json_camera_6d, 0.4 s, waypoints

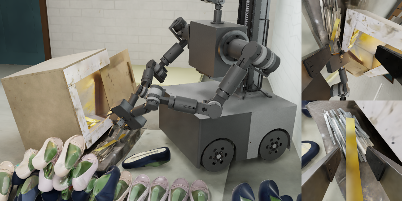R -209 199 1956, -46 88 -13, -72 -29 62, 45. L -173 96 1738, -60 24 77, -68 -66 -32, 85. Camera 909, 0 -94 -34
{"right": {"position": [-0.209, 0.199, 1.956], "rotation": [-0.510, -0.382, -0.771, -0.724, -0.292, 0.624], "gripper": 0.045}, "left": {"position": [-0.173, 0.096, 1.738], "rotation": [-0.432, 0.707, -0.560, -0.677, -0.664, -0.316], "gripper": 0.085}}

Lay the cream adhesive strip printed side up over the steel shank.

{"right": {"position": [-0.206, 0.204, 1.959], "rotation": [-0.512, -0.381, -0.770, -0.724, -0.291, 0.626], "gripper": 0.046}, "left": {"position": [-0.173, 0.096, 1.738], "rotation": [-0.432, 0.707, -0.560, -0.678, -0.664, -0.316], "gripper": 0.086}}
